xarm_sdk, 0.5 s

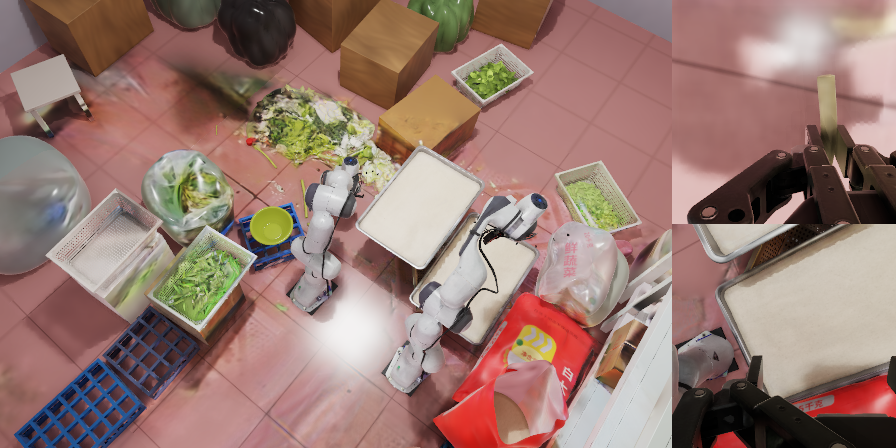R 428 -278 623, -10 19 -98, 91 -37 -17, 88. L 454 477 70, -4 -1 -100, 97 22 -4, 15. Camera -732 -401 2611, 36 29 -89, 64 -77 1
right.set_servo_cartesian([428.5, -277.5, 622.9, -170.1, -8.1, 66.7])
right.set_gripper_position(849)
left.set_servo_cartesian([454.3, 476.9, 69.9, -177.8, 0.1, 102.8])
left.set_gripper_position(148)

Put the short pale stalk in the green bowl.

right.set_servo_cartesian([428.4, -277.5, 623.1, -170.0, -8.1, 66.6])
right.set_gripper_position(850)
left.set_servo_cartesian([307.7, 524.5, 176.6, -177.3, 1.0, 133.0])
left.set_gripper_position(0)
